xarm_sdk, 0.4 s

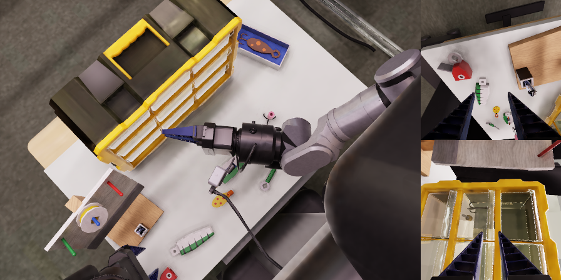R 368 26 200, 74 67 -7, 5 5 100, 27. L 205 262 87, -1 -28 -96, 98 -18 4, 55. Camera 178 82 1016, 14 -14 -98, -71 -71 0
right.set_servo_cartesian([368.1, 25.8, 200.2, 94.2, 0.0, 132.2])
right.set_gripper_position(223)
left.set_servo_cartesian([204.7, 261.6, 86.6, 177.3, 16.1, 78.6])
left.set_gripper_position(449)

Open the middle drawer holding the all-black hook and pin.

right.set_servo_cartesian([375.4, 26.3, 199.6, 94.4, -0.1, 132.1])
right.set_gripper_position(228)
left.set_servo_cartesian([204.5, 261.5, 86.6, 177.3, 16.1, 78.6])
left.set_gripper_position(452)
